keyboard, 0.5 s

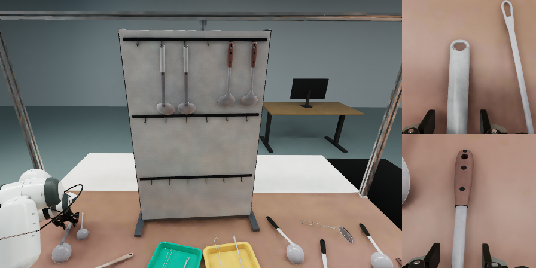R 1014 1022 674, 8 87 49, 99 0 -17, 48. L -790 1036 1032, -6 98 17, 95 0 32, 51. Camera 1057, 0 38 92, 100 0 0

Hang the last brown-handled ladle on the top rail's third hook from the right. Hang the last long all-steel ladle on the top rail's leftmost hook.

-
